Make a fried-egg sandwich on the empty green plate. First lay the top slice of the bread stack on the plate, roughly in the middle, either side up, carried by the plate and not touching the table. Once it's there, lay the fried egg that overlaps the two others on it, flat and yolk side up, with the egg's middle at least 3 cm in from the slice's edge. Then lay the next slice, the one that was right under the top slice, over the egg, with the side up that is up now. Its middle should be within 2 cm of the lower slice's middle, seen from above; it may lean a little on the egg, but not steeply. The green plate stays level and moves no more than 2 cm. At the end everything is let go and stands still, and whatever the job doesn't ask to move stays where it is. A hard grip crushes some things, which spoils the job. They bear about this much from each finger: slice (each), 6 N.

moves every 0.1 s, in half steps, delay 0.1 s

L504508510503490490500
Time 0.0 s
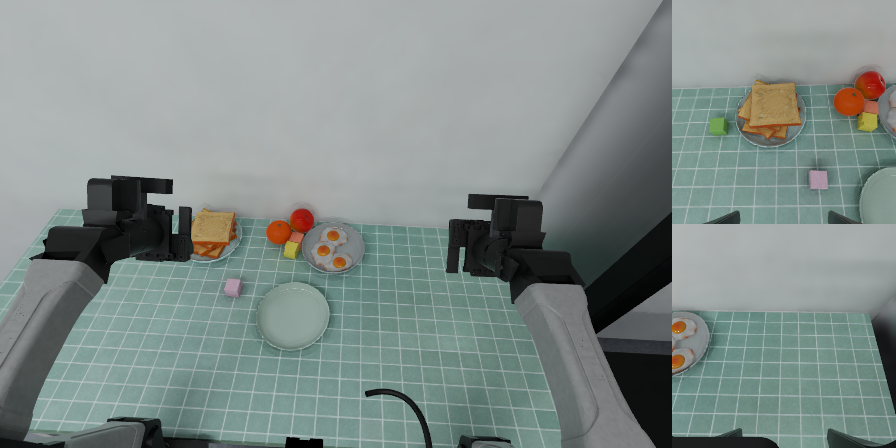C550 R575648352503569573600499497074 L424646356503570572600500496074

L507518522505478480500
L512528531509468472495
L514544533506464466495
L512556531504460464500
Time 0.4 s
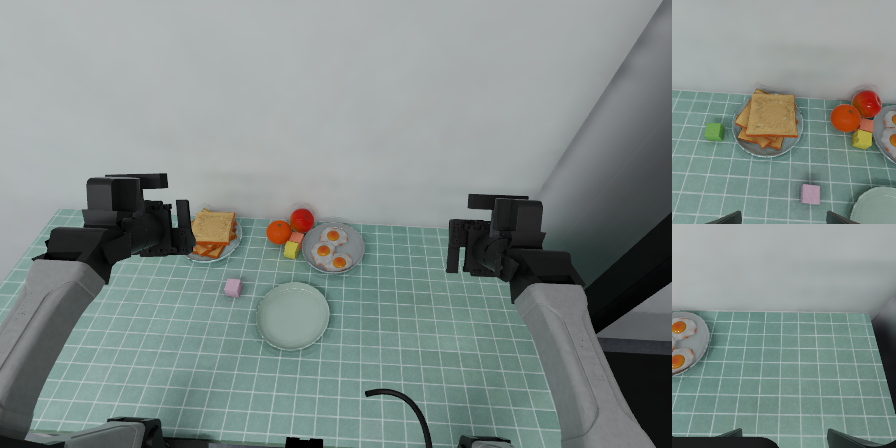C550 R575648352503569573600499497074 L426647360503565576599489505067

L512554533504458462500
L512552537506458462495
L514554541506456462495
L514558541504456462500
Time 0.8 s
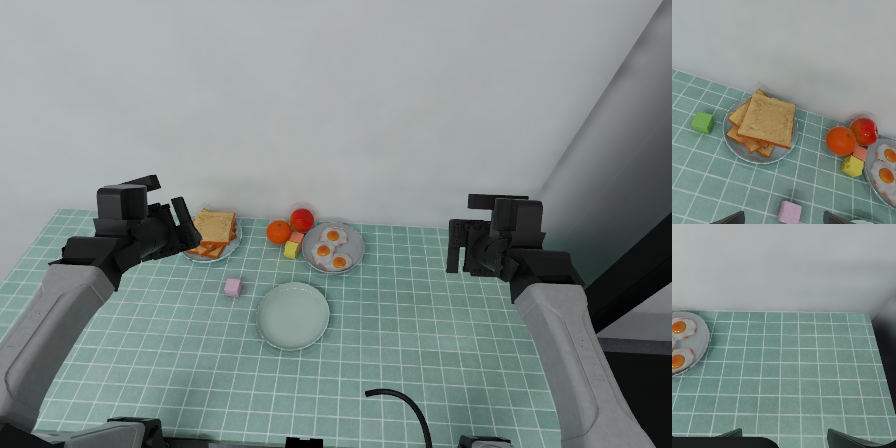C550 R575648352503569573600499497074 L427650364500560580593471522062

L514564541502456462500
L512568541502456462500
L510570540502456462500
L510568540502456462494
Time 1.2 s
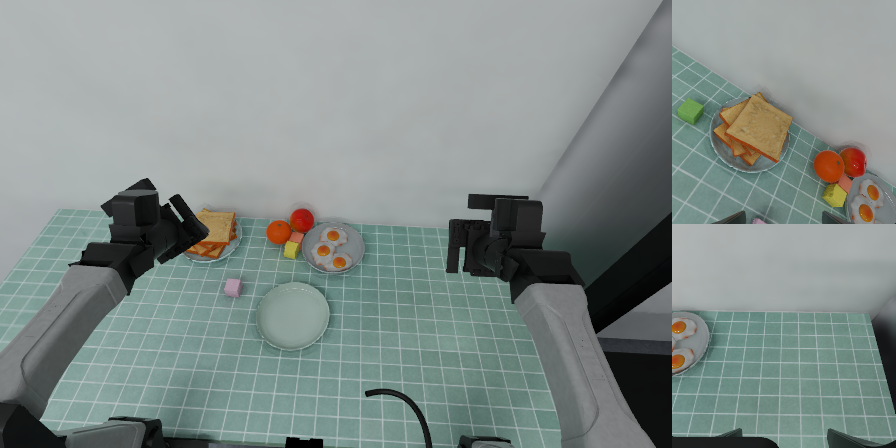C550 R575648352503569573600499497074 L430655370495557582580453537065

L510568540502456462494
L510568538502456462495
L510570536502456462500
L510570534502456462495
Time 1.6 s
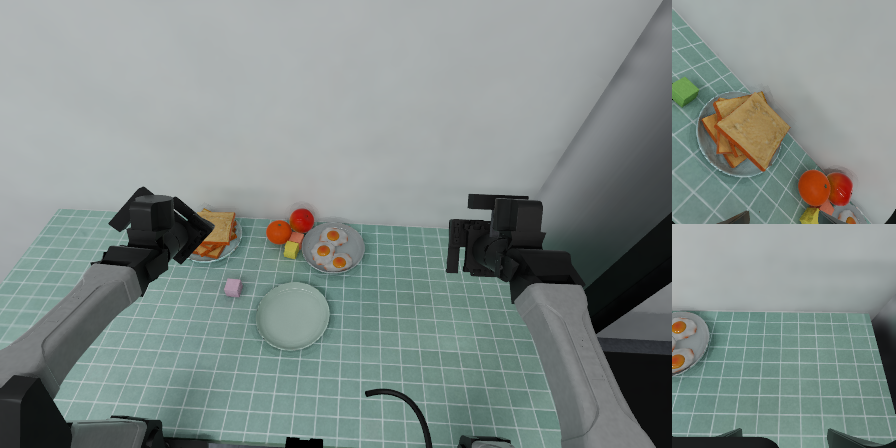C550 R575648352503569573600499497074 L433660377489554583559436549054

L508572534502456462500
L508572534502454462500
L506572532502454462500
L506572532502454462500
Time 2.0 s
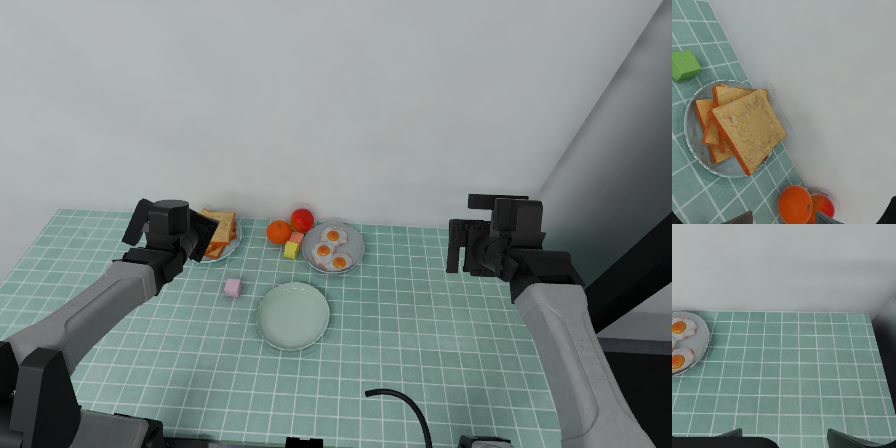C550 R575648352503569573600499497074 L435664382484553583539426555053

L506574530502454462500
L503576528502454462493
L503576526502456464493
L499564514499466474500
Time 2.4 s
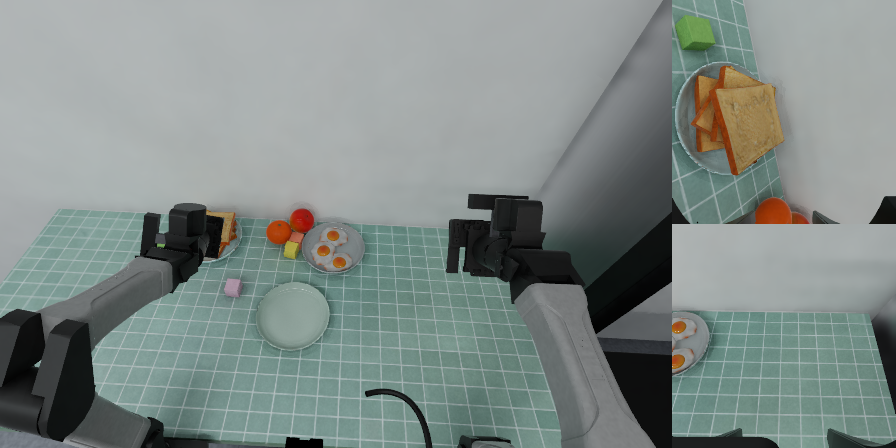C550 R575648352503569573600499497074 L437670388477553581511418556045

L499560512499468476500
L499556512499470478500
L501556514499472480500
L501552510497478484500
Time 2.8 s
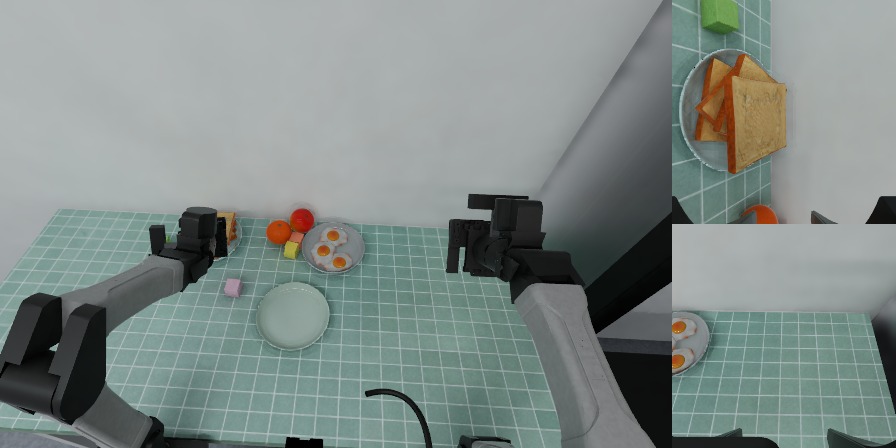C550 R575648352503569573600499497074 L438674390473555579495417555046

L501544510499480486500
L501536512501480488500
L503536514499480488500
L503540516499480488500
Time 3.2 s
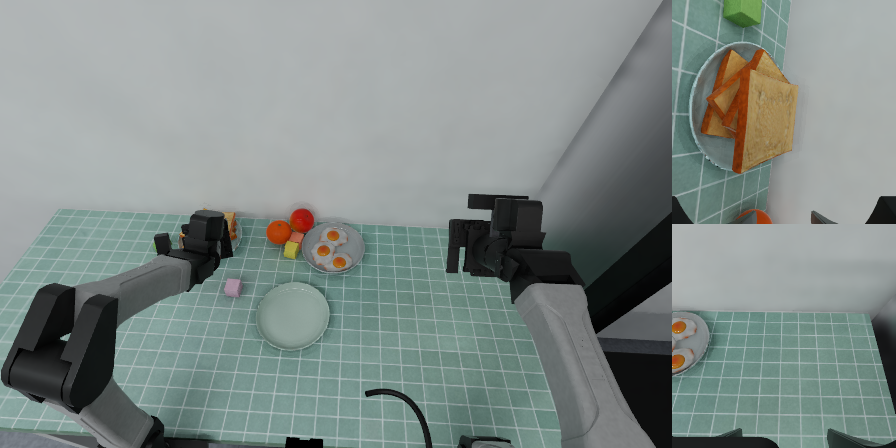C550 R575648352503569573600499497074 L438676392471555578486417553046

L503538514499482488500
L498536508498486492500
L498532502496490496500
L498528502496494498500
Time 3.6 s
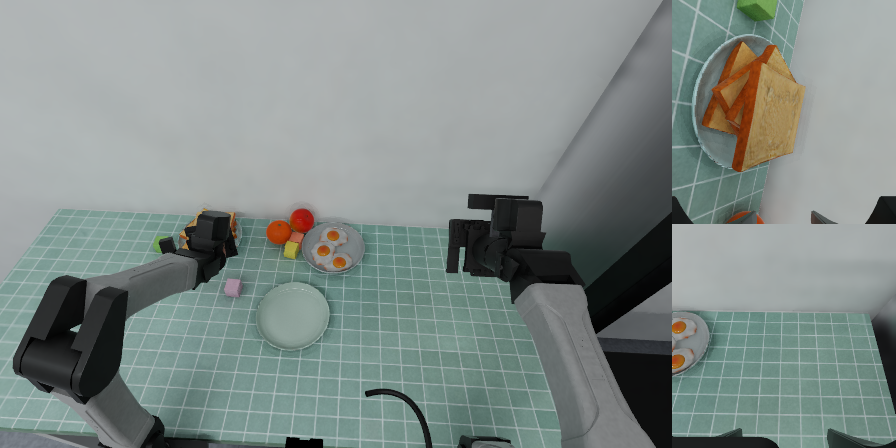C550 R575648352503569573600499497074 L439677393469555577478417551046

L498528502494494500500
L500530500494496500500
L500528498494498502500
L500520496
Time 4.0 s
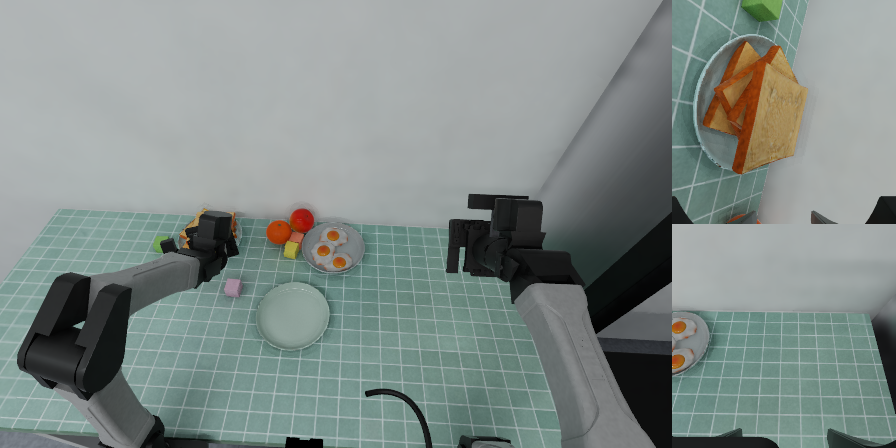C550 R575648352503569573600499497074 L439679394468556576477417551046

L498512496
L498508496
L500508496
L500508496
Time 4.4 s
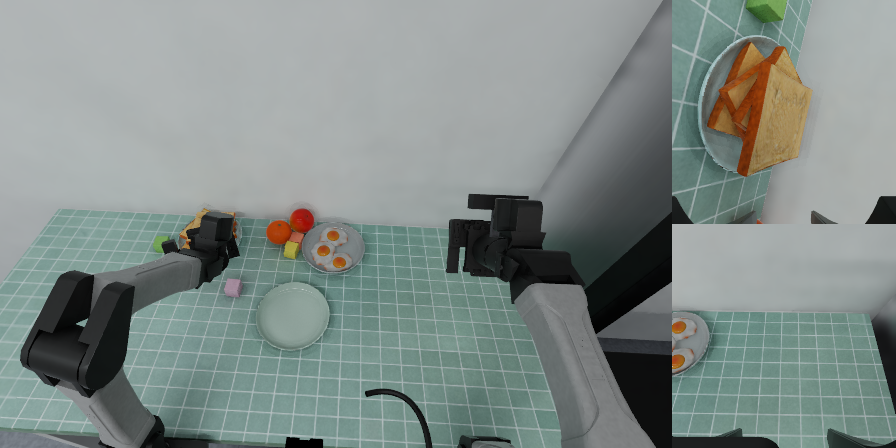C550 R575648352503569573600499497074 L438680394467556576477417552046

L500508496
L500506496
L500506496
L500506496
L500506496
L500506496
L500506496
L500506496
L500506498
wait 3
L498520506504500502500
L499534512508500504500
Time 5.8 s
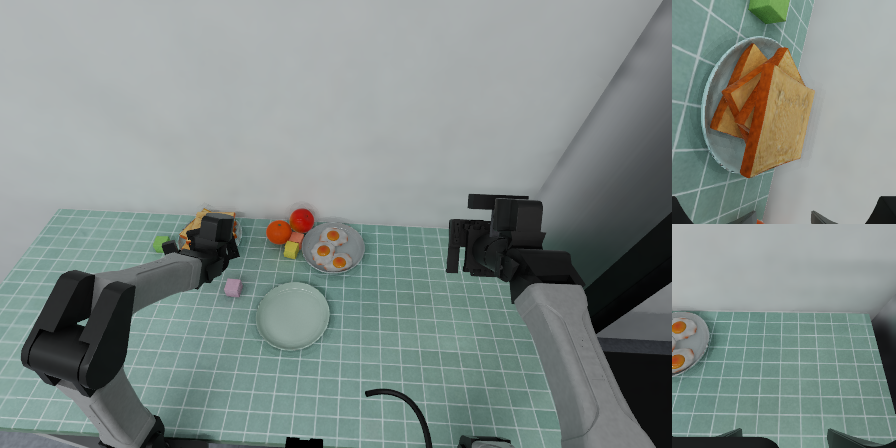C550 R575648352503569573600499497074 L438681394467556576477417552046

L497538514510500505500
L497530516512500505500
L497508522518500505500
L497494526520500503500
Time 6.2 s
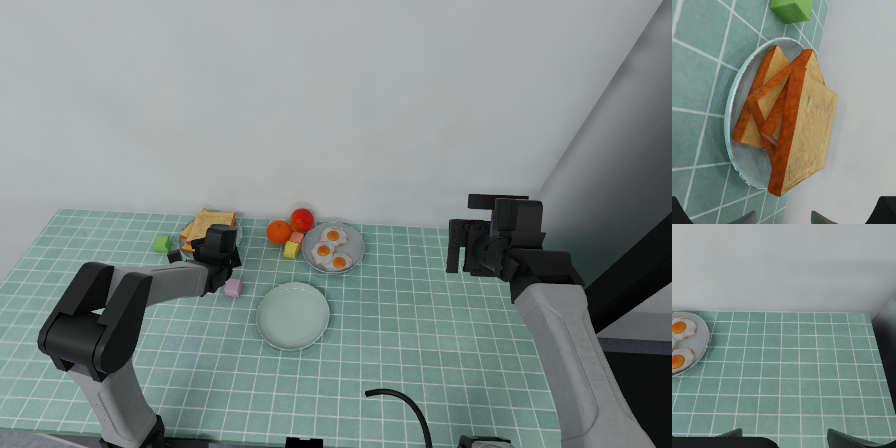C550 R575648352503569573600499497074 L438691394466555576479417551046

L497492524520500503500
L497492520516500503500
L495494518514498503500
L495496518514498503500
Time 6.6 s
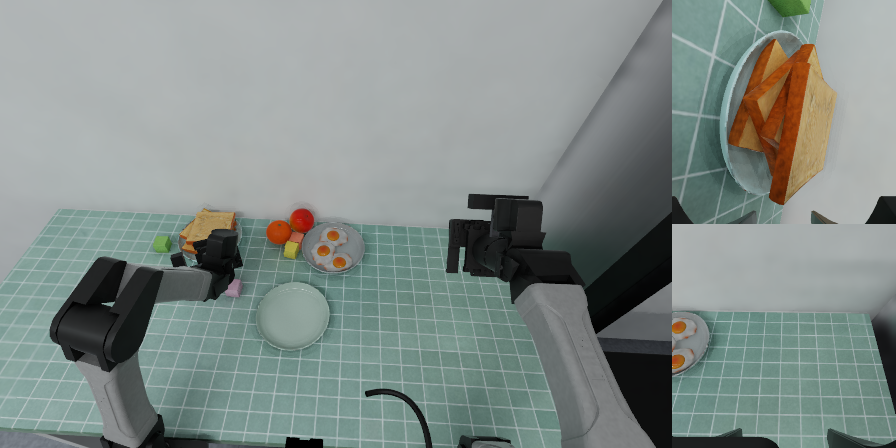C550 R575648352503569573600499497074 L438692396466550579481414547046

L493498516514498503500
L493496512510498503500
L495492510508500504500
L495484510508498502500
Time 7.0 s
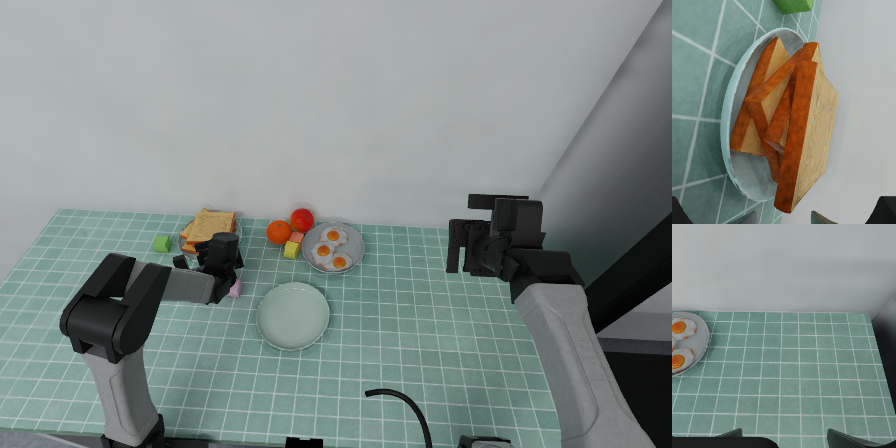C550 R575648352503569573600499497074 L438694397465548581482412544046

L494484508508498502500
L494490506
L494492504
L494494504
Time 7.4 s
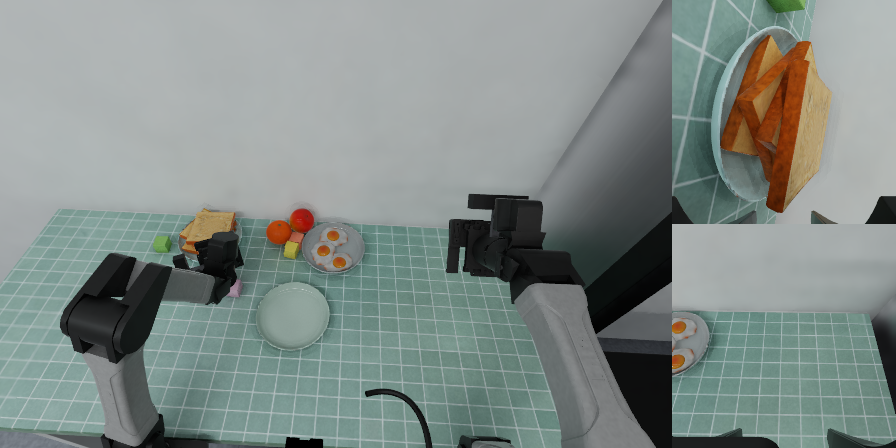C550 R575648352503569573600499497074 L438692398465545582482411541046

L496498502
hold
hold
hold
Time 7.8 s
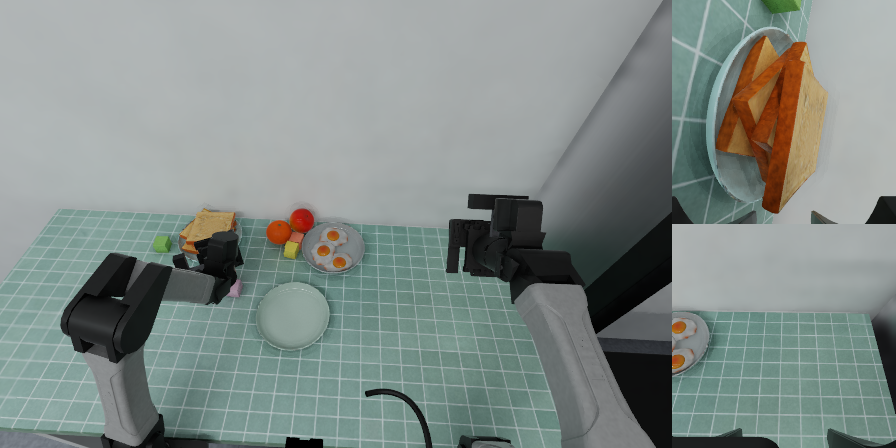C550 R575648352503569573600499497074 L437692398465544582482410540046

L490502501
L484502501498498500500
L482502501498496500500
L478504501
L476504501
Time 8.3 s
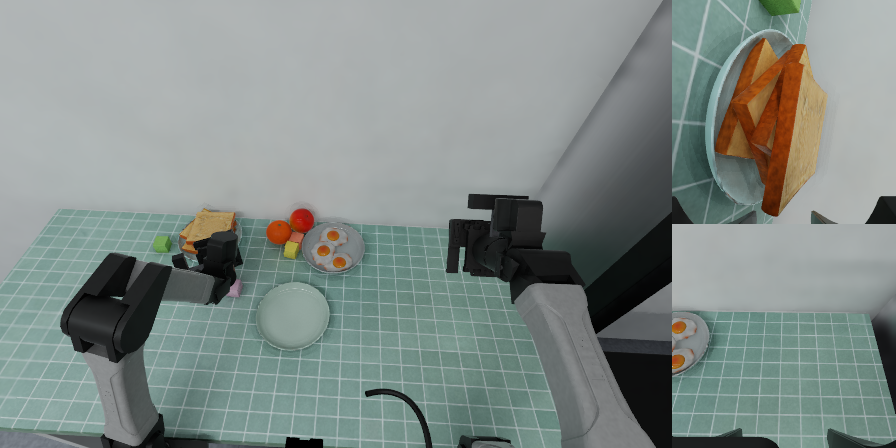C550 R575648352503569573600499497074 L436692398464544582482410540046

L474504501498496500500
L476506501498496498500
L482506501
L490506501
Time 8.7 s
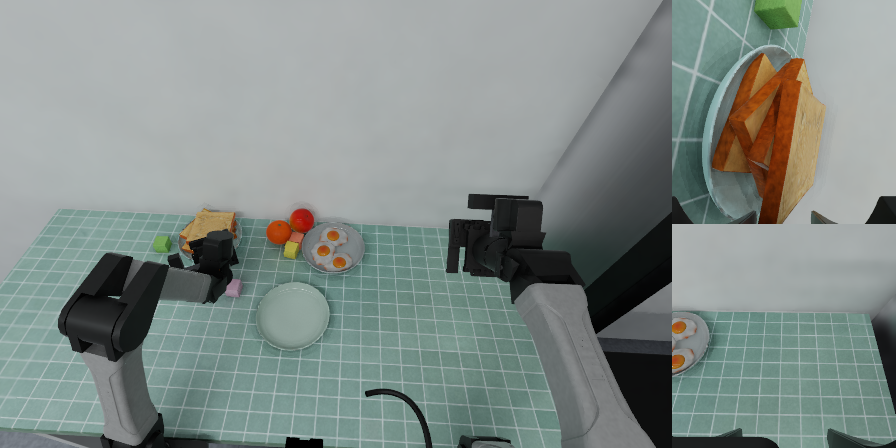C550 R575648352503569573600499497074 L433692399462544581481410540046

L494504500
L496504500
L496502500
hold
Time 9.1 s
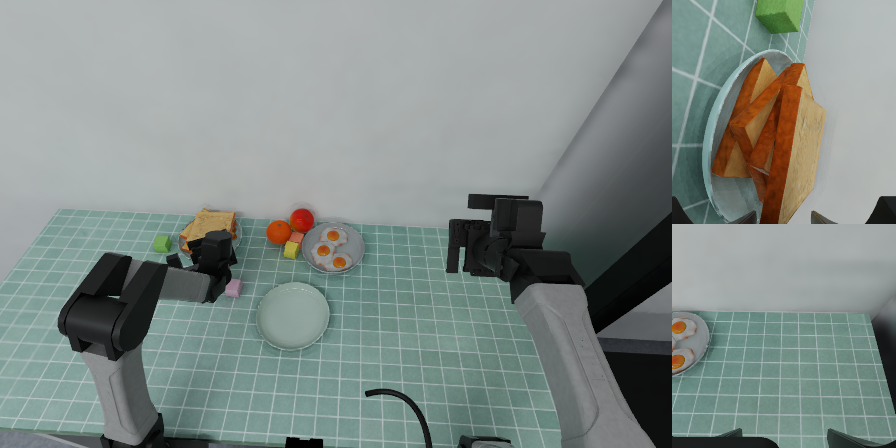C550 R575648352503569573600499497074 L432693399461544581481410540046

hold
L504502500
L506502500
L504502500
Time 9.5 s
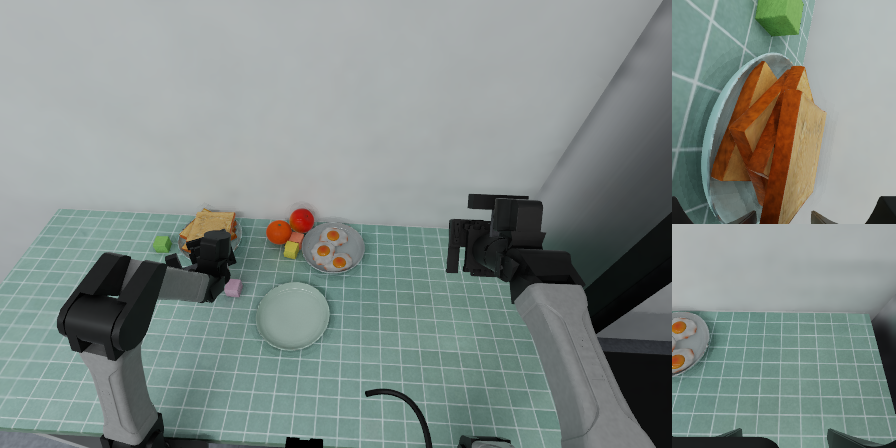C550 R575648352503569573600499497074 L432693399462545581481411540046

hold
hold
hold
hold
